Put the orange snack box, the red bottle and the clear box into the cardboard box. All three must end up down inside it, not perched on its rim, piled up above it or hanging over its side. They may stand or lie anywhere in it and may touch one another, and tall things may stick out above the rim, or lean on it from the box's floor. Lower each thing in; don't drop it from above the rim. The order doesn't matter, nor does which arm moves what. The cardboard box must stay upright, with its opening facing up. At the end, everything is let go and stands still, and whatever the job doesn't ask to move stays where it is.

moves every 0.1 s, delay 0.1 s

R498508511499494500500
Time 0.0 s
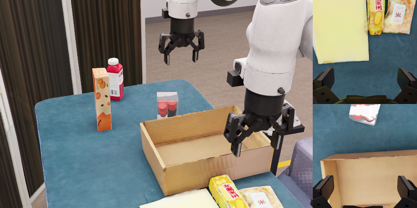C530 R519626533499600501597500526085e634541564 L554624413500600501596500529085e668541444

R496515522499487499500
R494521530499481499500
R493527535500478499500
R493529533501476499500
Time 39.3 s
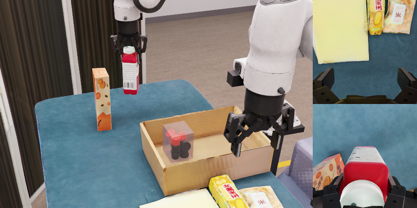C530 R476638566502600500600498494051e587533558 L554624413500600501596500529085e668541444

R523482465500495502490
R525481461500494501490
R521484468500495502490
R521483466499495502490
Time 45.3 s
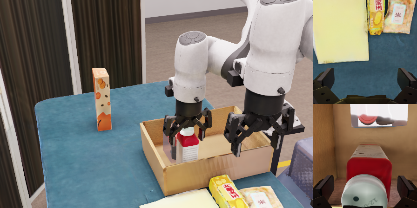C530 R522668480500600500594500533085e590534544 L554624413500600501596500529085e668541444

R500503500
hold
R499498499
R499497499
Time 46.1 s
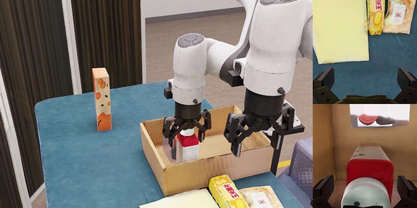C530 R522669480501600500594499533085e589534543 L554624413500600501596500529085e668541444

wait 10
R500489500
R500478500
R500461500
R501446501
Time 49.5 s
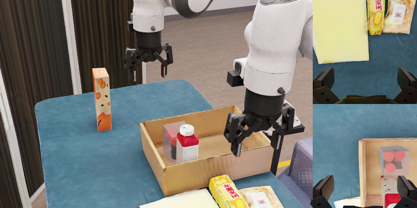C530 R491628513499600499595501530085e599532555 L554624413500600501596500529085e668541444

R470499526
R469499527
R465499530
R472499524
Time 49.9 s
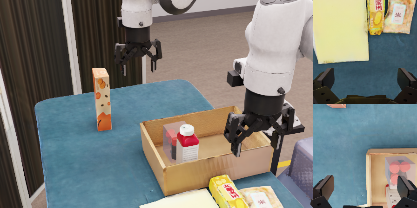C530 R483628521500600499596500529085e594533554 L554624413500600501596500529085e668541444

R470500526501501499500
R469501527
R465501531
R471501525
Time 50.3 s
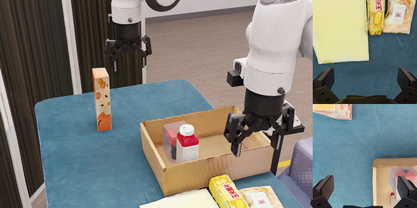C530 R475628529500600499596500528085e588533554 L554624413500600501596500529085e668541444

R470502527501501500500
R469503528
R466503531
R471502525
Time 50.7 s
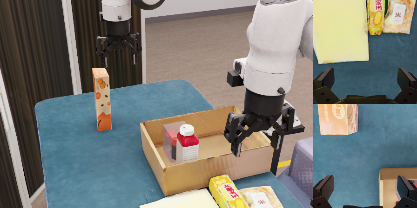C530 R468629536500600500596500528085e582534553 L554624413500600501596500529085e668541444

R469504526
R470505525
R470505524500501499500
R472504522
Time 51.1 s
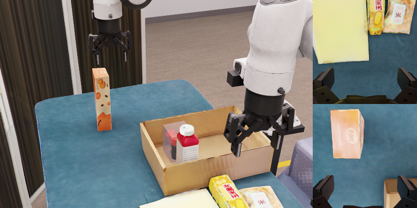C530 R459630546500600501596500527085e575536553 L554624413500600501596500529085e668541444

R479502514
R482503510
R485504507
R486504506
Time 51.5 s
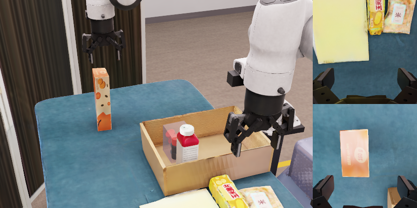C530 R454632551501600502596499527085e570538553 L554624413500600501596500529085e668541444

R487504506
R488503505
R489503504
R489502503
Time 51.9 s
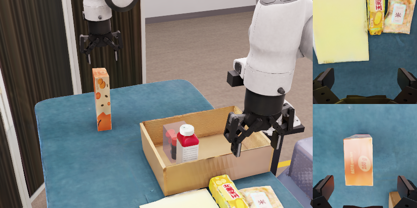C530 R451634554501600503596498527085e567539553 L554624413500600501596500529085e668541444

R489502502497501501500
R490501501497501501500
R492501499497501501500
R493500497497501501500
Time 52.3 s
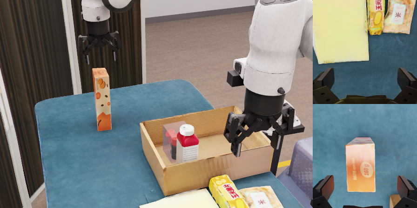C530 R450635555502600503596498527085e565540553 L554624413500600501596500529085e668541444

R494499496497501501500
R494498496497501501500
R495498496497501501500
R495498496497501501500
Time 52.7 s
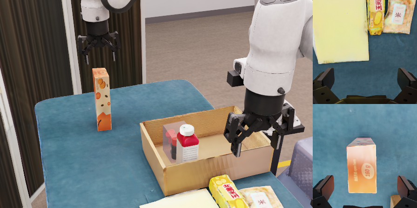C530 R450635555501600502596498527085e565540553 L554624413500600501596500529085e668541444

R497499497
R498500498
R499501498
hold
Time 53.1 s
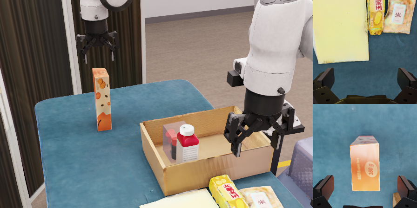C530 R449634555501600500597499526085e564540553 L554624413500600501596500529085e668541444

hold
hold
hold
hold
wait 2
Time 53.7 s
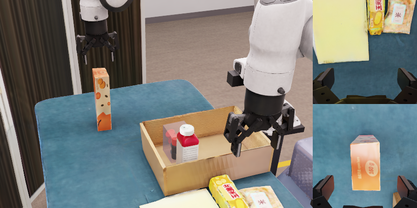C530 R448635554501600500597499526085e564540553 L554624413500600501596500529085e668541444

hold
R499505502500499501500
R499510504
R499520505500498501500
R500529505
R501536504
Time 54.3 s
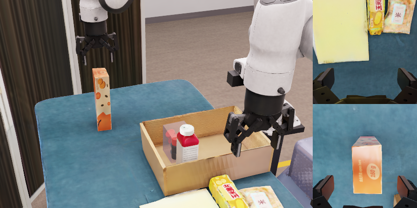C530 R447638555500600500596500527085e562541553 L554624413500600501596500529085e668541444

R503536502
R504531501
R504524501
R504518500
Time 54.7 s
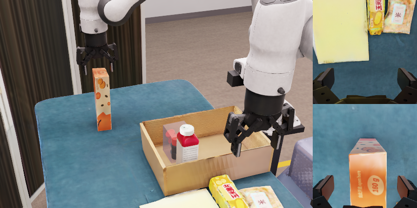C530 R447647556501600501596499527085e559543552 L554624413500600501596500529085e668541444

R504514500
R504511500
R505511500
R505512500
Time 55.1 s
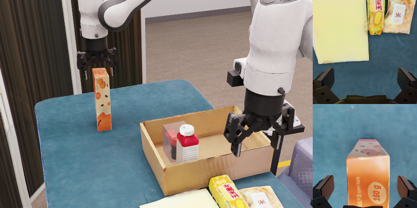C530 R447650556501600501596499527085e558543552 L554624413500600501596500529085e668541444

R504512500
R504511500
R504510500
R504507500
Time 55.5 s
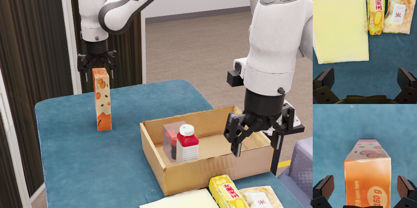C530 R447653556501600501596499527085e557544552 L554624413500600501596500529085e668541444

R504505500
R504504500499499500460
R504503500499499500460
R504503500499500500460
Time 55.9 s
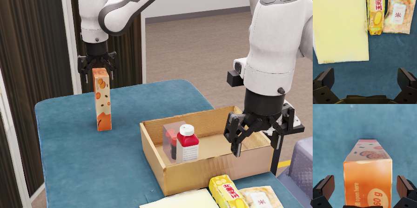C530 R447654556501600501596499528068e557544552 L554624413500600501596500529085e668541444

R504502500499500500460
R503500500500500500460
R503500500500500500460
R503501499500500500460
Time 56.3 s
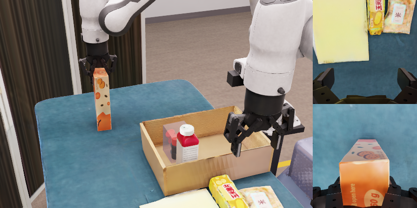C530 R447654556501600500596499528043e557544552 L554624413500600501596500529085e668541444

R503501499500500500460
R503501499
R503501499
R503501500
R503501499
R503501499
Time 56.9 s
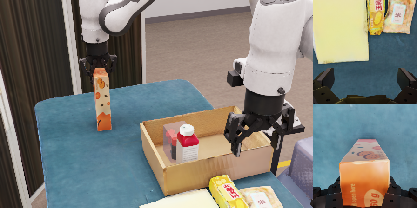C530 R447654556500600500596500527042e558544552 L554624413500600501596500529085e668541444

R503501500
R503501500
R503500500
R503500500
R503501500
R503500500
R503500500
R503494500
R503487500
R503477500
R503467500
R503454500
R503445500
R503452500
R502465501
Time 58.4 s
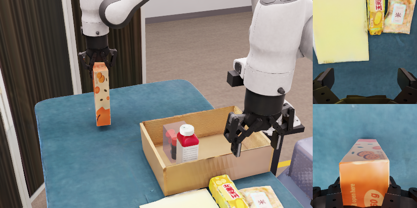C530 R447646556500600499596501528042e560542553 L554624413500600501596500529085e668541444

R502478502
R502487502
R502490503
R502490503
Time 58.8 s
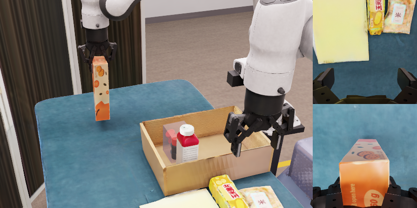C530 R448642555499600498596501528042e562541553 L554624413500600501596500529085e668541444

R500489503
R499490503
R499493503
R500497502
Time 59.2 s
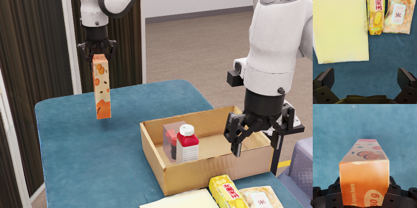C530 R448639556501600499596500528042e562541553 L554624413500600501596500529085e668541444

hold
R502501500
hold
hold
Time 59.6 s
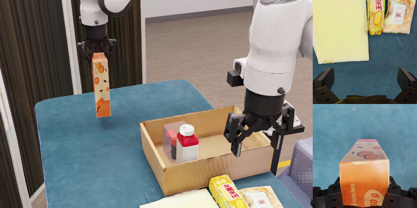C530 R448639556501600500596499528042e562541553 L554624413500600501596500529085e668541444

hold
hold
hold
hold
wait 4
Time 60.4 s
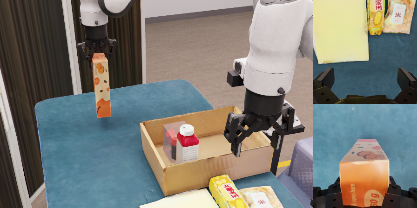C530 R448639556501600500596499527042e563541553 L554624413500600501596500529085e668541444

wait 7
R510491498
R521481496
R534475493
R544472490
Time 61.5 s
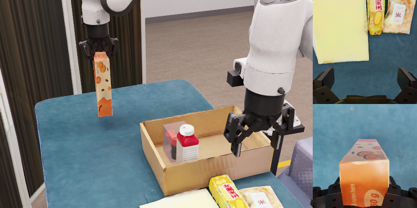C530 R450637556500600500596499528042e565540553 L554624413500600501596500529085e668541444

R550473489
R541480490499499499490
R542484490
R542486489
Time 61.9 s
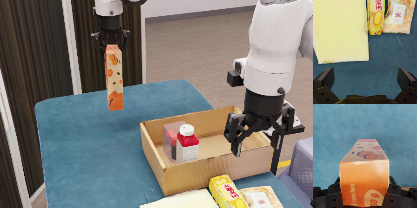C530 R463629553500600500596500528042e579535555 L554624413500600501596500529085e668541444

R545486487
R537488489
R539487487
R541486486500499500490
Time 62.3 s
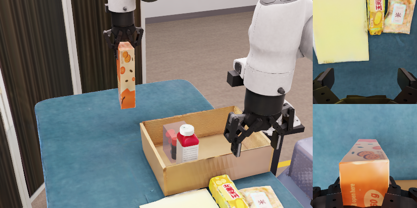C530 R473626551500600500596500528042e589533556 L554624413500600501596500529085e668541444

R545486484
R538488487
R540487485
R541487484
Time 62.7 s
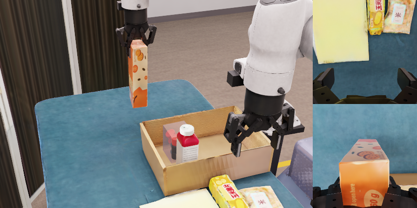C530 R485622547500600500596500529042e602533558 L554624413500600501596500529085e668541444

R544487482
R536489485
R538489483
R539489482499499500490
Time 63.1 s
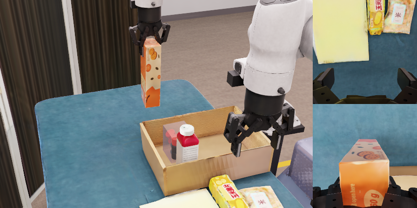C530 R495620543500600501596500529042e612534559 L554624413500600501596500529085e668541444

R543489479
R536490481
R537490478
R539490476498499500490
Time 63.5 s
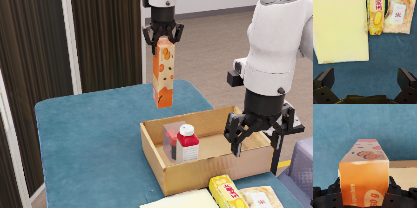C530 R507618538500600502595500530042e623537561 L554624413500600501596500529085e668541444

R542491472
R535492474497499499490
R537493471496499499490
R539494468495499499490
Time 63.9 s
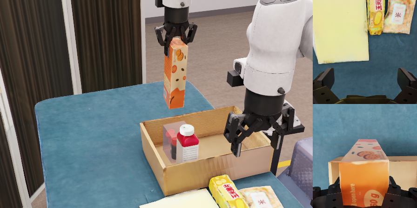C530 R517617533499600505595499531042e632540563 L554624413500600501596500529085e668541444

R543494464494499498490
R536494469494499499490
R537496467494499499490
R538498466494499499490
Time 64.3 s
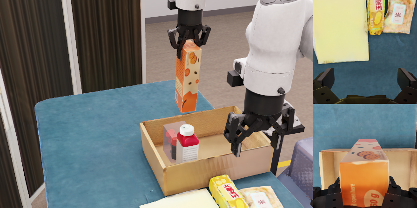C530 R526617527499600505595500531042e639544566 L554624413500600501596500529085e668541444

R542500462494499498490
R536499467495499498490
R536502466495499498490
R537505464494499498490
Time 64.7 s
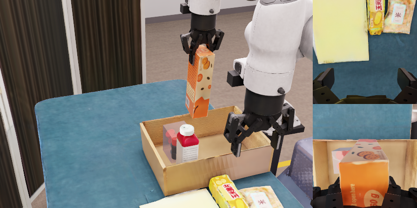C530 R536619520498600505595500531042e645548569 L554624413500600501596500529085e668541444

R540509461494499498490
R534507466494499498490
R532512467495499498490
R530517467494498498490
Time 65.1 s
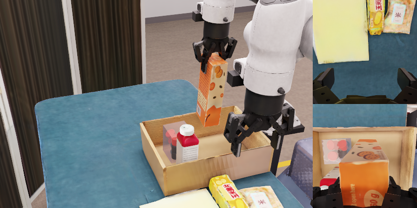C530 R544623513499600505595499531042e647550571 L554624413500600501596500529085e668541444

R530523464494498498490
R523518470494498499490
R520523473494499499490
R517528475494499499490
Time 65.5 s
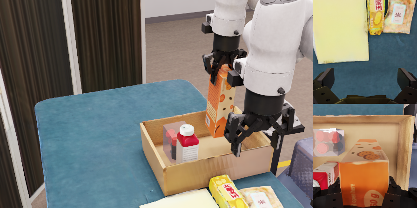C530 R551631507499600506595499532042e648552573 L554624413500600501596500529085e668541444

R515527476493499499490
R513531479494499498490
R511531481494499498490
R508523481494499497490
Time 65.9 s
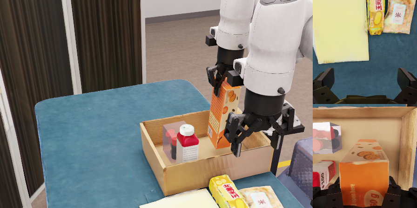C530 R553640506498600505595501532042e648552574 L554624413500600501596500529085e668541444

R507521481495499497490
R507519480495499496490e486487491
R507514479495499496490
R506515479495499495490
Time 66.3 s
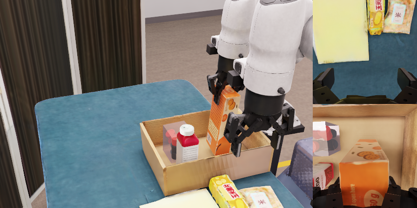C530 R553646506496600504595503532042e648552574 L554624413500600501596500529085e668541444

R505513480495499495490
R504511480495499495490
R505510480495499495490
R505510479496498495490
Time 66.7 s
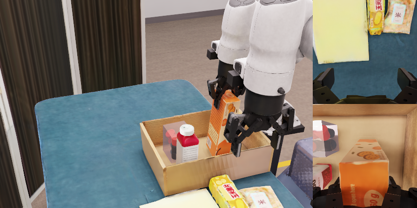C530 R553650506496600504595503532042e648551573 L554624413500600501596500529085e668541444

R505508479496498495490
R506508479495498495490
R506508479495499494490
R506508480495499494490e485487488
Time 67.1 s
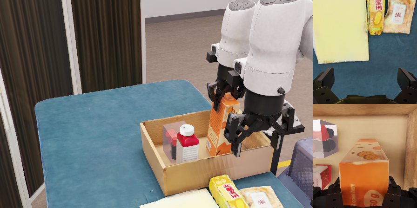C530 R553653506495600504595503532042e646550572 L554624413500600501596500529085e668541444

R506508480495499495490e485487487
R506508480495499495490
R506508480495499494490
R506508481495499494540
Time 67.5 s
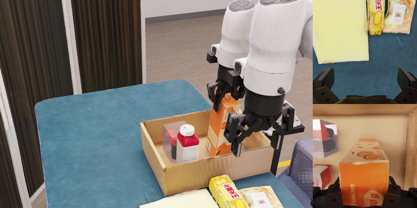C530 R553653506495600504595503532042e646550571 L554624413500600501596500529085e668541444

R505508481495499494540
R506508481495498494540
R505507482496498494535
R505505486497498494523
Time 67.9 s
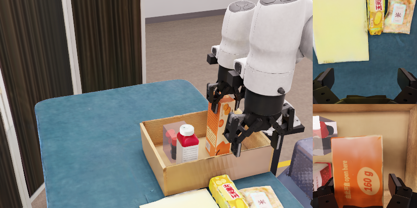C530 R554654504496600502595503532068e646549570 L554624413500600501596500529085e668541444

R504503489498499495511
R502500492499499497500
R501499495
R500498498
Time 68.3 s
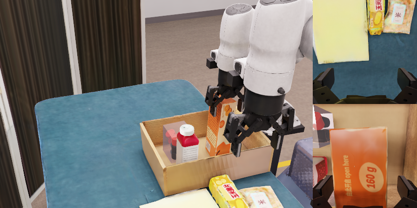C530 R555655501500600500594500533085e643547569 L554624413500600501596500529085e668541444

hold
R500498502
R500499503
R500499503
R500499503
R500499503
R500499502
R501499502
R501499502
R501499502
R501499502
R501499502
R501499502
R501499502
R501499502
R501499502
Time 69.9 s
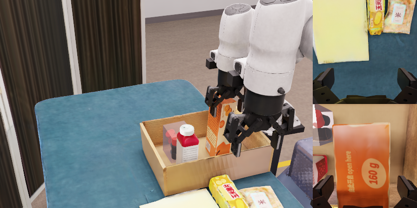C530 R555655501500600500594500533085e642546568 L554624413500600501596500529085e668541444

hold
hold
hold
hold
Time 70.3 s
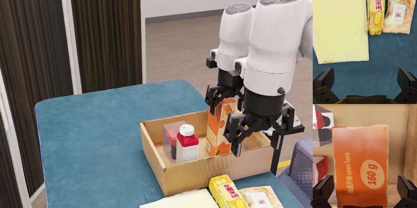C530 R555654501500600500594500533085e643547569 L554624413500600501596500529085e668541444

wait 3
R500492499
R500483499
R500470499
R498458498
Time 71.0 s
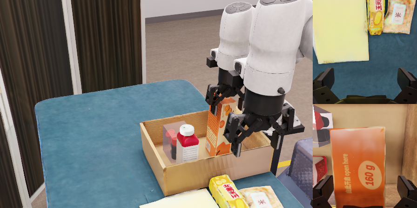C530 R555653502501600500594499533085e644548569 L554624413500600501596500529085e668541444

R496444499
R494435501
R493433503
R491435505502501502500
